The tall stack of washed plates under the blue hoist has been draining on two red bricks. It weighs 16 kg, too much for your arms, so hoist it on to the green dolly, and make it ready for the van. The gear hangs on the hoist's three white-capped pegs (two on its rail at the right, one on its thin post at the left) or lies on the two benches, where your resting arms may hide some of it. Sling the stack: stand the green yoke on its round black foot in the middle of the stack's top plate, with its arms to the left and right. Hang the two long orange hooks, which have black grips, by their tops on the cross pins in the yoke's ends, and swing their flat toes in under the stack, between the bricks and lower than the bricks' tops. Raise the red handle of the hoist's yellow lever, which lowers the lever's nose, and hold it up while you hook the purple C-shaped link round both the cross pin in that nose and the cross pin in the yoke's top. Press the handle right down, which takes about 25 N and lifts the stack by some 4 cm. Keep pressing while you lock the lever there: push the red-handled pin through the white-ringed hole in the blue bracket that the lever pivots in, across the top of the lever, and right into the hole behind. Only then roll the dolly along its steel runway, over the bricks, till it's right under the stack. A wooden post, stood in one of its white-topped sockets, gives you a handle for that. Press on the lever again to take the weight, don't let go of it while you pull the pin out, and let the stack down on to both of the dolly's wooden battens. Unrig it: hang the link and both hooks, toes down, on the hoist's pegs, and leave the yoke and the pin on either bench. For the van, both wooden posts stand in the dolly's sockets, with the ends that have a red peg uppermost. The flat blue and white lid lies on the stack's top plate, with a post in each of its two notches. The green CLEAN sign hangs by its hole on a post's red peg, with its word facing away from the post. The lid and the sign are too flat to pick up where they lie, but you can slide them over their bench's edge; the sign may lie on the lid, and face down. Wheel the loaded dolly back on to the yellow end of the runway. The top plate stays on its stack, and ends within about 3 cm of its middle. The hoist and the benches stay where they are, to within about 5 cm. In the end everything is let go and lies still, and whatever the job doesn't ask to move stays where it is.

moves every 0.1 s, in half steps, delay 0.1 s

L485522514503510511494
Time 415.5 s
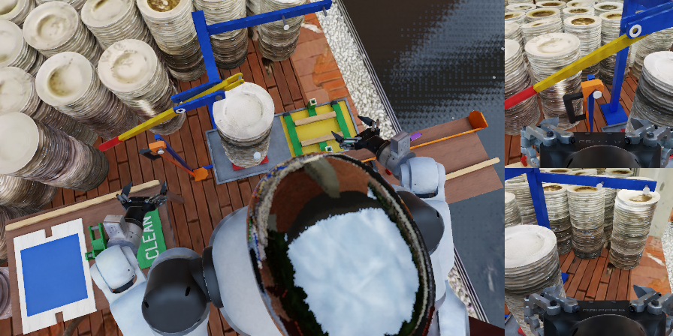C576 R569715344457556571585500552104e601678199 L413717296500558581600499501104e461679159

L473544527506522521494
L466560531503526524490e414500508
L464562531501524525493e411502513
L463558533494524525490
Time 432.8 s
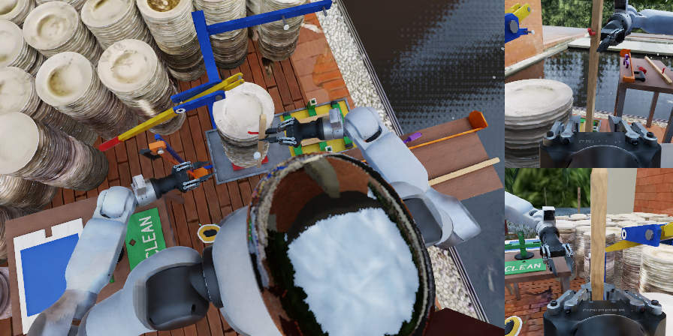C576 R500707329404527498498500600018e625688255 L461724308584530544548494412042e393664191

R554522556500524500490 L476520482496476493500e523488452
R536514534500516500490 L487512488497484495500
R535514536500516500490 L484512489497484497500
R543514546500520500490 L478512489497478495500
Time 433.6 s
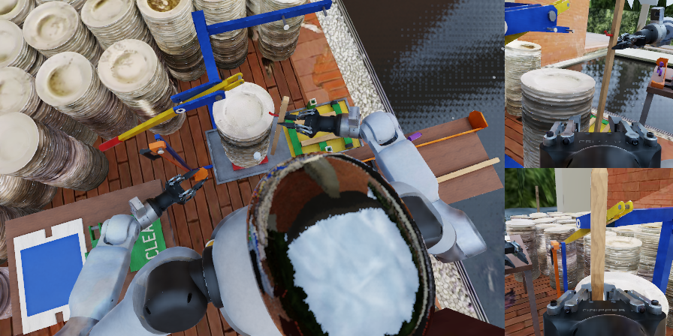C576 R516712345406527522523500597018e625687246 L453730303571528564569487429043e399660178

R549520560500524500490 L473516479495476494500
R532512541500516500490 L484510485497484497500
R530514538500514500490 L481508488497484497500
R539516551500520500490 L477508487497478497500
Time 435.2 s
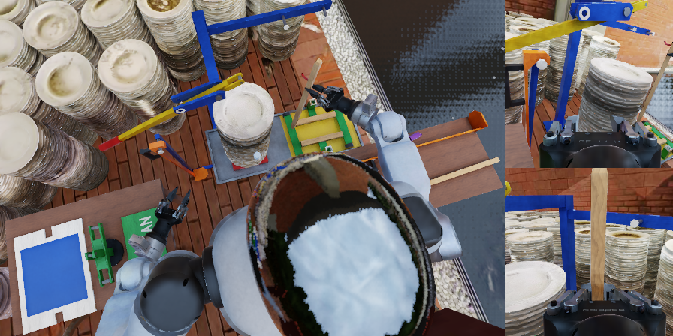C576 R544722383427527563566500576018e615696246 L435737292530534589595477477047e422652156

R546518564500524500490 L471506477492474498500
R530512540500514500490 L483500487497484497500e537496482
R529510542500514500490 L483500487497484497505e539496482
R538514555501520498490 L474500484496478499505
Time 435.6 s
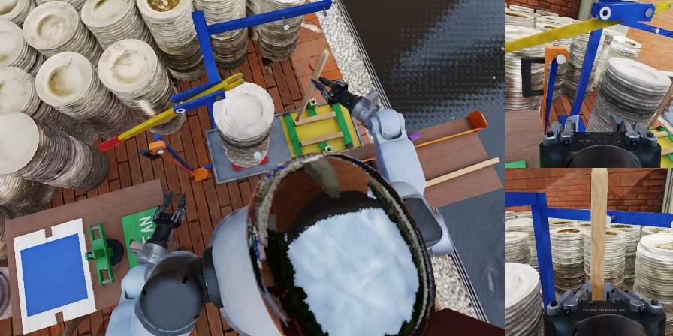C576 R550725393435527572574500567018e612699249 L430738288518538591596475492049e429650152

R544516563500524500490 L471502477494474498500
R526512539500514500490 L484500485496484499500
R526512539500514500490 L483498487496484499500
R536516553500520500490 L474500482496478501500
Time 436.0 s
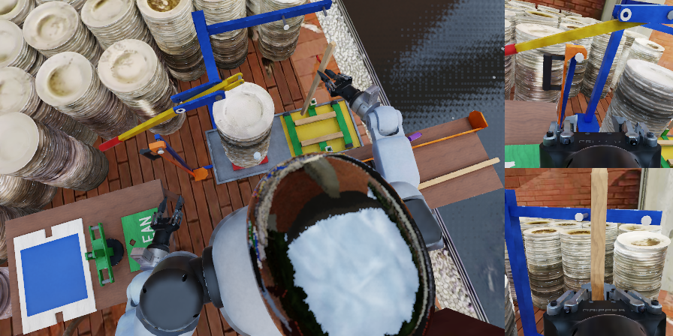C576 R558727403445527579582500557018e608702252 L425738285505541591597475506052e436648149

R540518562500522500490 L474502476494476498500
R524512538498514499490 L486500485496486499500
R526512539498514499490e473516521 L484498485496484499500
R535516552500520500490e464520529 L475498480494478498500
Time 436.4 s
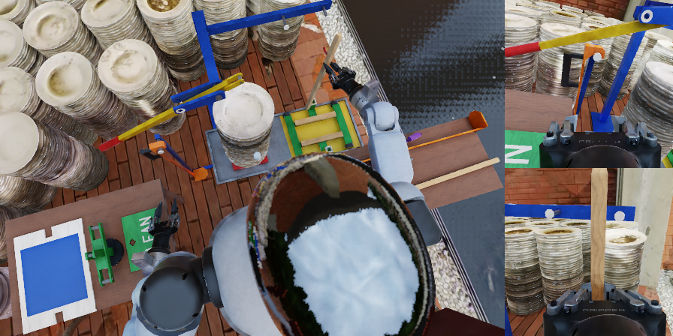C576 R564730412455527585589500547018e604704257 L421739281493544589595475520052e442646147

R543516565501524502490 L472500475494474498500
R527510542500514500490 L483498487498484499500
R526514539500514500490 L484500483496484499500
R535520550500518500490 L474500474494476498500
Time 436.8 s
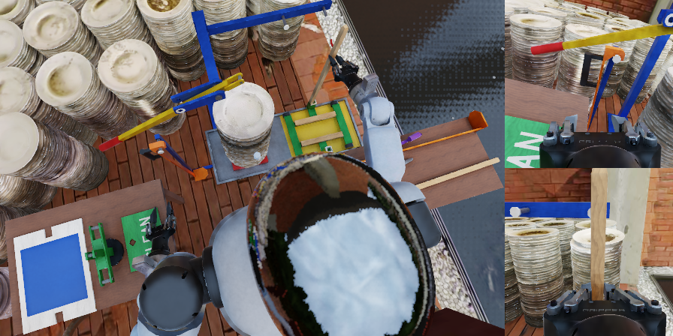C576 R571732422467527590594500535018e598707262 L416739277481547586591476534052e449645145

R534522554500520500490 L474500474494474498500e550496494
R521536535500512500490 L471500471494470498505e552498495
R507552517 L465498464492464500505
R503544505 L464498460492462500505
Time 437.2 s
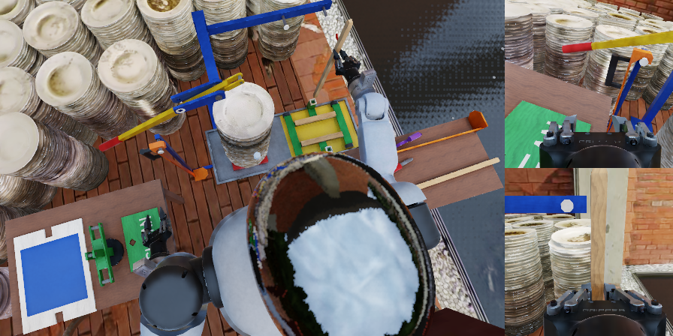C576 R576738429475526593596500526018e595708267 L408739270462552576581478555056e457644144

R499520502 L463496462492464498500
L463496462492462498500e510502501
L460492465494462500500e496508501
L468496467494464500500
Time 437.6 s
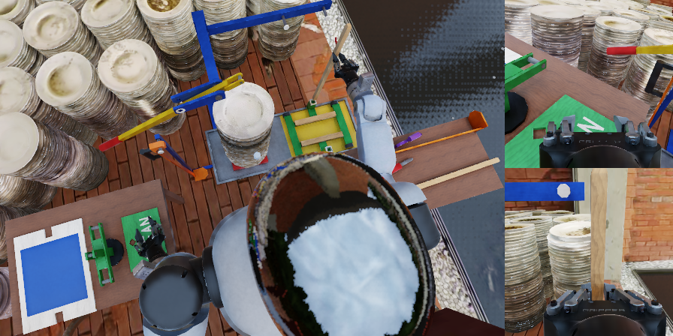C576 R576740429475527593597500526018e594709268 L399739261443557559563483576058e464646145

L467496465494462500500
L467494463494462500500e498532508
L465494464493462502500e477534508
L468496467493466502500
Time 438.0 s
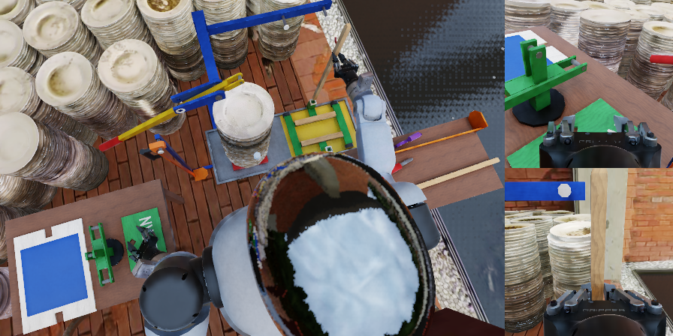C576 R576741429475527593597500526018e594709268 L391738251428559537539490592058e466651146

L470496468495464503500
L482496482498478501500e476530510
L484496489500482500500e456524508
L483498480496480501500
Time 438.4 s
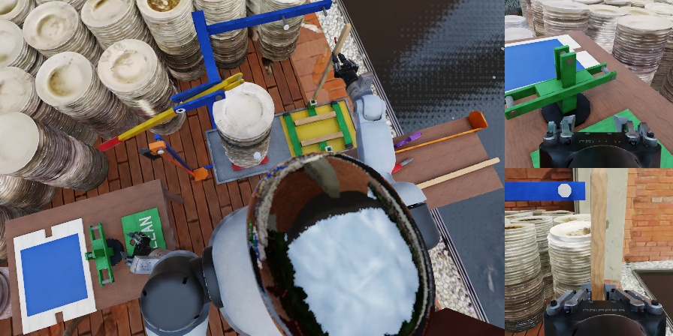C576 R576741429475527593597500526018e594709268 L386738245422559520521494598058e463659148

L483498480498478501500
L490500493499486502500e474524511
L490500493498488501500e464518508
L492504491498490499500
